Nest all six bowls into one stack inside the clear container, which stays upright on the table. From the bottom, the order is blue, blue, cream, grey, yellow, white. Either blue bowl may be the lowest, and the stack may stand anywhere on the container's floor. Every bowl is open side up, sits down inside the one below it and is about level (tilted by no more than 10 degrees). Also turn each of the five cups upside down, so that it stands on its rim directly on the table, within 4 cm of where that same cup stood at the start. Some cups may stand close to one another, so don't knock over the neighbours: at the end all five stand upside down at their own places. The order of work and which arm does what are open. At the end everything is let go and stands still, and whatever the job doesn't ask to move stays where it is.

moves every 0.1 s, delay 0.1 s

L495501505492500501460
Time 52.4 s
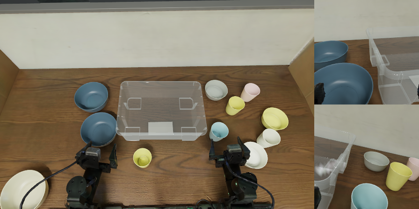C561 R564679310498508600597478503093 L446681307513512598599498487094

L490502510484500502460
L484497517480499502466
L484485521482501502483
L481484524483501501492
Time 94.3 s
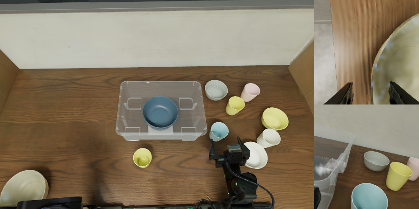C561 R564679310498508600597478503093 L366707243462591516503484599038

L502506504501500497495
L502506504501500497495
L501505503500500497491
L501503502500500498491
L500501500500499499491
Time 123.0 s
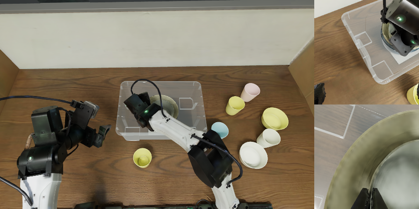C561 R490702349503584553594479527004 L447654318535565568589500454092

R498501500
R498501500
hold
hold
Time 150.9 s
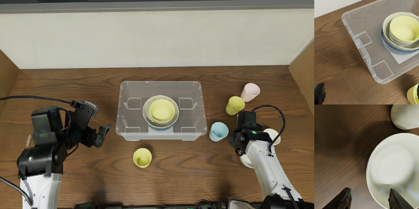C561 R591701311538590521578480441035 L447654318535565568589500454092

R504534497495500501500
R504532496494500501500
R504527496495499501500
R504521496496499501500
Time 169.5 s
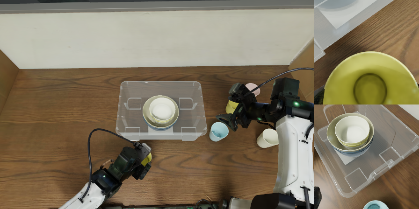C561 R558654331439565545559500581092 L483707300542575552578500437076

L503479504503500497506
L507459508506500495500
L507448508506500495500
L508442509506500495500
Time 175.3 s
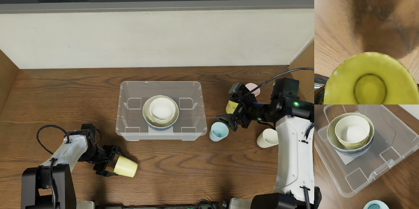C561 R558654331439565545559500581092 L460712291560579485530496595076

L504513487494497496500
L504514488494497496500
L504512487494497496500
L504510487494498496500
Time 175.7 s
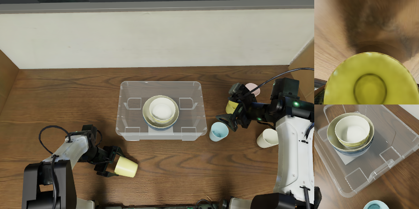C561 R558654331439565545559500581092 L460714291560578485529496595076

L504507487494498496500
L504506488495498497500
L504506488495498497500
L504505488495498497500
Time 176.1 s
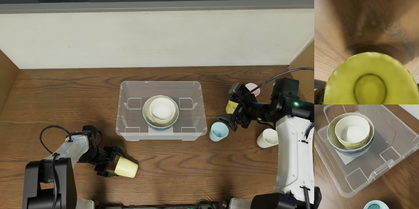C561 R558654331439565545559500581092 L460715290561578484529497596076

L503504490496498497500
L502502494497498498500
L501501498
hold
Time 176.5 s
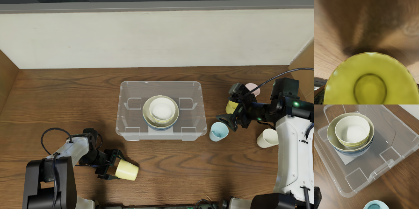C561 R558654331439565545559500581092 L461716288563576482528500596076

hold
hold
hold
L500500499500500500516
L500500499500500500516
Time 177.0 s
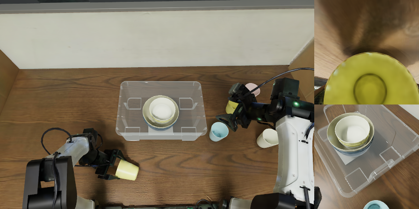C561 R558654331439565545559500581092 L461716288563575482527500596080

L500500500500500500509
hold
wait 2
L502485505506501507500
L505471509510501514500
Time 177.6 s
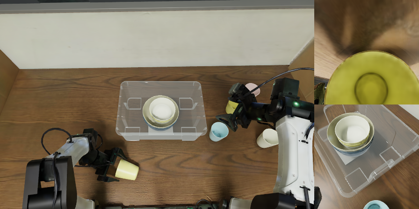C561 R558654331439565545559500581092 L461716288563575482527500596091

L507461508513500522500
L505460506512498526500
L501469502508496528500
L498476500505495530500
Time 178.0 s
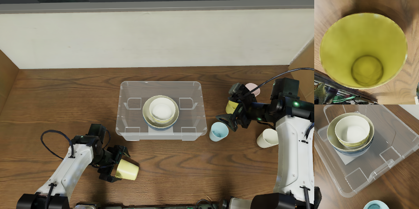C561 R558654331439565545559500581092 L465705288548587489531494595091

L495487500505494529500
L494493502507494529500
L492495504507494523500
L493494507510495523500
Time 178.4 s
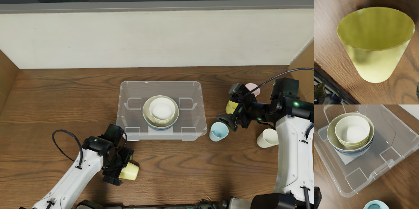C561 R558654331439565545559500581092 L467703284525596490531502595091

L495492509512496525500
L496491509512519518500
L494491511511540511500
L493493510509560506500
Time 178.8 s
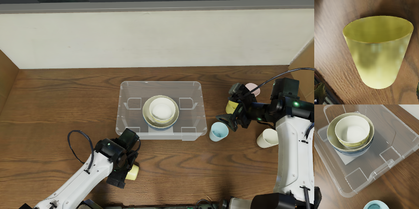C561 R558654331439565545559500581092 L467703284506600495537502593091

L496492509507573504500
L498492508506579503500
L499492507506582502500
L499492507506583502500
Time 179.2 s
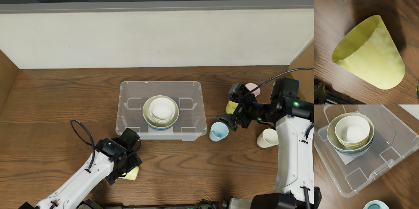C561 R558654331439565545559500581092 L466703284503600496585500553091

L499492507506584502500
L499492507506584502500
L500492507506584502500
L500492507505584501500
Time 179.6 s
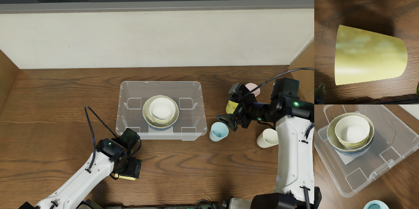C561 R558654331439565545559500581092 L466703284502600496597497478091

L500492508505585501500
L500492508505585501500
L501491508505585501500
L501491508505584501500
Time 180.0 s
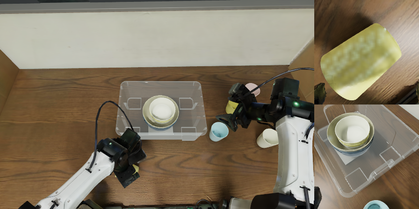C561 R558654331439565545559500581092 L465704284502600496553496415091

L501491507505584501500
L501492507505562501500
L501492506504540501500
L502492506504522501500
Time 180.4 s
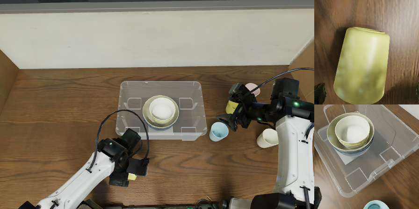C561 R558654331439565545559500581092 L465704285501600497487497401091

L502492506504512501500
L502492506504508501500
L501492506504506501500
L501492505503504501500
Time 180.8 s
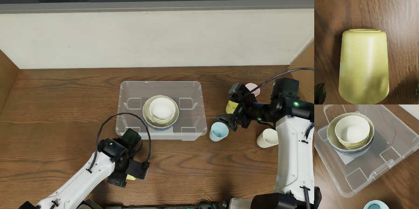C561 R558654331439565545559500581092 L465703285500600498475498403091

L501494504
L501496502
hold
hold
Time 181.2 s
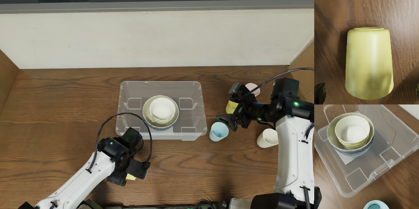C561 R558654331439565545559500581092 L465702287499600500472500404091

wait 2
L507506499502499507500
L513512498505499514500
L513517499506497520500
L509520501508494523500
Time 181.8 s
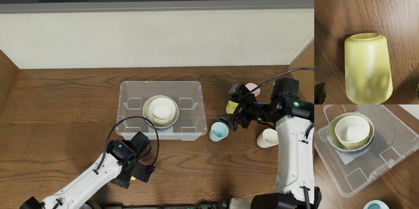C561 R558654331439565545559500581092 L469703285491600502467499406091

L505519504510493524500
L502519505512493524500
L499518506512493524500
L497517505512494524500
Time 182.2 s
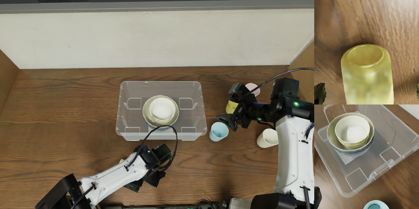C561 R558654331439565545559500581092 L473709284467594508468496405091

L497517505512494524500
L498517505513495524500
L497515505512496520500
L497513505511497516500
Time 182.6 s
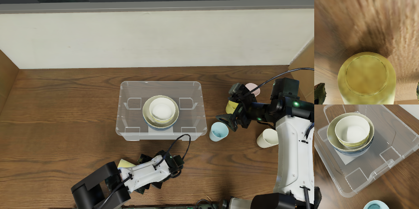C561 R558654331439565545559500581092 L474715284444582514470495405091

L496507504508497510500
L496504504506498506500
L496502502504498504495
L496503502503499503495
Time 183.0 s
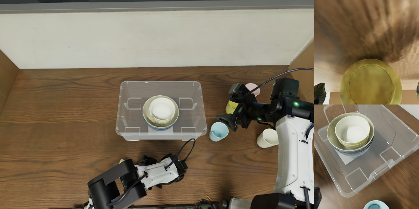C561 R558654331439565545559500581092 L474716285437575518472499404091

L496504501502499503492
L495504500501499503492
L496503500501499503492
L496502500500499502492
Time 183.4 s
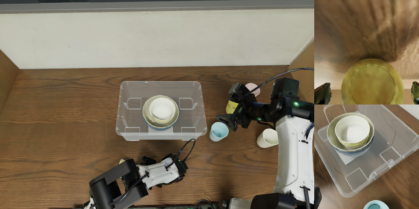C561 R558654331439565545559500581092 L473717285435574519472500404080

L497501500500500501492
L498501499500500501492
L498501499500500501492
L498501499499500501492
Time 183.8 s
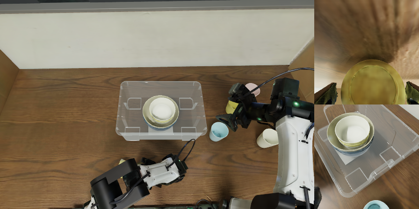C561 R558654331439565545559500581092 L473717285435573519473501404068

L498501499499500501492
L498500499499500500492
L498500499499500500492
L499500499499500500495
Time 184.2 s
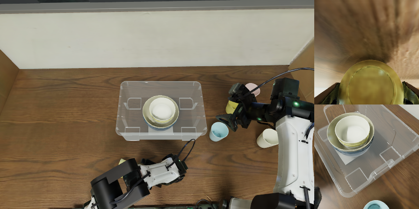C561 R558654331439565545559500581092 L473717285434573519473501404061

L499500499499500500495
L504489501501500497506
L510478504503500493500
L505473502501500496500
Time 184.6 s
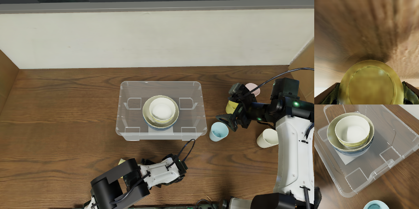C561 R558654331439565545559500581092 L472716285434572519473500404061

L502471501500500498500
L503480501
L507488503501500496500
L509491504502500495500
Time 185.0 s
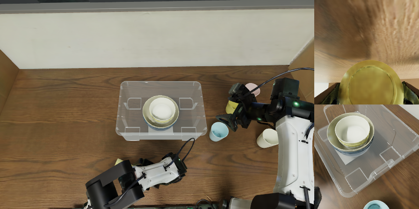C561 R558654331439565545559500581092 L470711284431570517473497404061

L509492504502500495500
L509492504502500495500
L509492504502500495500
L507493503502500495500
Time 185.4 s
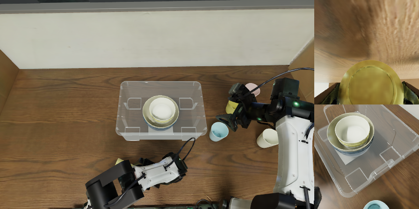C561 R558654331439565545559500581092 L471710284432571518473498404061

L505496501501501497500
L502498500
hold
hold
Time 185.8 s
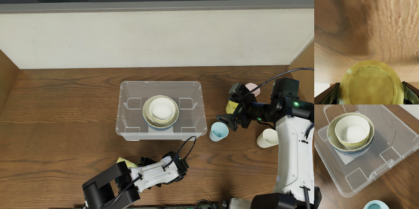C561 R558654331439565545559500581092 L473709285434573519473500404061

hold
L502497503502497492500
L504494506504493484500
L505494506504490478500
L501497504503489478500
